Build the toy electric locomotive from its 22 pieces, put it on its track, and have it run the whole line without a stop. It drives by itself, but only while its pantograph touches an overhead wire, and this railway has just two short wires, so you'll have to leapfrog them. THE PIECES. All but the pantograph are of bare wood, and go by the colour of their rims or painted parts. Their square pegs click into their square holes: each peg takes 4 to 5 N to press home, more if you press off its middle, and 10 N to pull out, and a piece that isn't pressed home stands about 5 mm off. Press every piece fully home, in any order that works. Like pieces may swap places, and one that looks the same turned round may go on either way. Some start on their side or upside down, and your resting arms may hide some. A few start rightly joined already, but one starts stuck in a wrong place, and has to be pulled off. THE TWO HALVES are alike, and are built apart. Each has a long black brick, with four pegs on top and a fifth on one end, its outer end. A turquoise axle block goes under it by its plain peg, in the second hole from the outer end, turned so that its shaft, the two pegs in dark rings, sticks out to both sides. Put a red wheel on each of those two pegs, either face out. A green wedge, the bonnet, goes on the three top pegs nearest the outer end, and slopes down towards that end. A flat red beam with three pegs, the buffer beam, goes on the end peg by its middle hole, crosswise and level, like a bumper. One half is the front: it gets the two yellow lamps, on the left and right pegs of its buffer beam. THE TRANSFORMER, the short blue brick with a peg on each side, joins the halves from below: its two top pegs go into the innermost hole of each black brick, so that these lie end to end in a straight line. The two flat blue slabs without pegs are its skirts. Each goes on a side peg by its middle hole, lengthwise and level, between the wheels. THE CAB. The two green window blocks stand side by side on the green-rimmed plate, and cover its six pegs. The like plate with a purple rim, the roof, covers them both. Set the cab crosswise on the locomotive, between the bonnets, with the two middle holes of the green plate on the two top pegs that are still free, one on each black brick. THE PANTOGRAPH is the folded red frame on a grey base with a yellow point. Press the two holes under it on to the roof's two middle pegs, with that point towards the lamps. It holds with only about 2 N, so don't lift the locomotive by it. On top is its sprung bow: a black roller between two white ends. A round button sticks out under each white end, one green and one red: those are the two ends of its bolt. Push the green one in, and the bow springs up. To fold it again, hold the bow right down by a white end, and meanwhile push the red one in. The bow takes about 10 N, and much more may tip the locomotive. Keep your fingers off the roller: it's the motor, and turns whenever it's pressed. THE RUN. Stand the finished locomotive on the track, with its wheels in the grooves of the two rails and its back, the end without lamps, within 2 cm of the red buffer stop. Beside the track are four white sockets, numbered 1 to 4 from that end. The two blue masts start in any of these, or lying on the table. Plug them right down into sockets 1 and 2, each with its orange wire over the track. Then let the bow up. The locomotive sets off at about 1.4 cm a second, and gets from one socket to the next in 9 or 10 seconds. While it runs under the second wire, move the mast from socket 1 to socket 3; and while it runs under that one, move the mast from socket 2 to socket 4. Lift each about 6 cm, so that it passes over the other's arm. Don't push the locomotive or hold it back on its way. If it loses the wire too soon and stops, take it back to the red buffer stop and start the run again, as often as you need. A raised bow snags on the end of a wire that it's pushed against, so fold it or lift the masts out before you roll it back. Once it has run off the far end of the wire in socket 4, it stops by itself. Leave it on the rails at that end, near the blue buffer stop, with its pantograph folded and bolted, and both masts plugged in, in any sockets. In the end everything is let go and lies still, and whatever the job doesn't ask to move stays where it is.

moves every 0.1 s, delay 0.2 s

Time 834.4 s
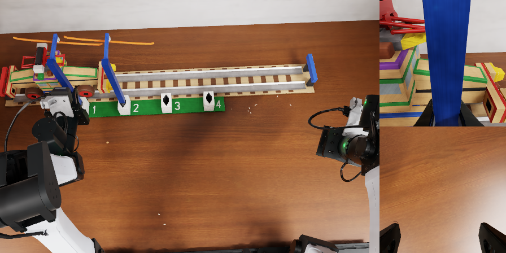C569 R588679310512592537596500470068 L418696358498514599600500502016

L501511491495499497490
L501511491495499497490
L501511491495499497490
L501511491495499497490
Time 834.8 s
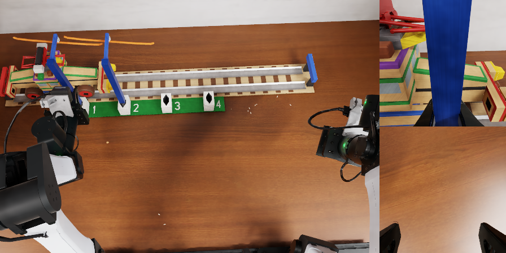C569 R588679310512592537596500470068 L418696358498515599600500502016

L501511491495499497490
L501511491495499497531
L501511491496499497531
L501509492497499498522
L499500498
L498498499
